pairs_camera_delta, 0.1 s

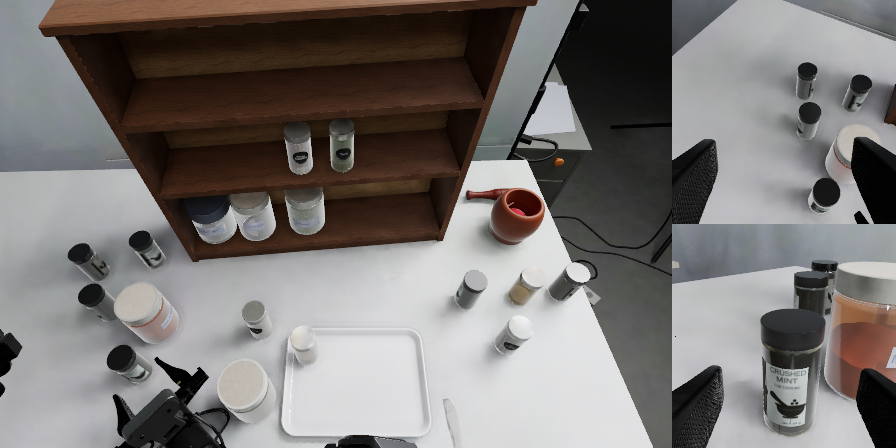R -331 270 684, -75 -48 46, 66 -62 43, 73. L -411 137 427, -42 -22 88, 85 -45 29, 73. Camera 778, -2 -58 -81

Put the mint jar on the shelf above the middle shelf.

R: position x=-13 y=-4 z=+12 rotation rx=+0.1 ry=-0.2 rz=+0.0 grip=+1 | L: position x=+0 y=+0 z=+0 grip=+1
